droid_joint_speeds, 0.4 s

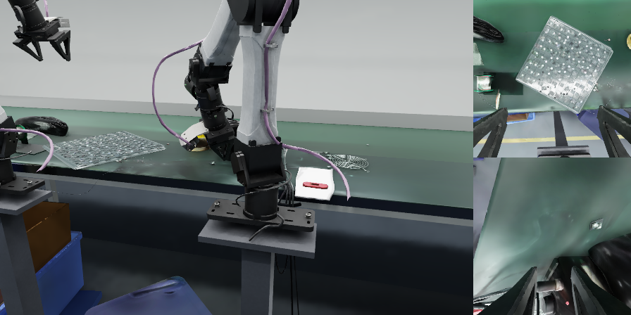R joints 41 87 48 -37 17 -83, 253 -158 62, 37 -8 -93, 80 53 27, 33. L joints 12 75 91 -80 7 11, 275 349 300, 46 -2 -89, -1 -100 2, 90. Camera -577 -409 337, 92 23 -32, 25 -97 0

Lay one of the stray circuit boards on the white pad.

[-0.09, 0.64, 0.79, -0.39, -0.18, -0.34, 0.63, 0.00, 0.00, 0.00, 0.00, 0.00, 0.00, 0.00]
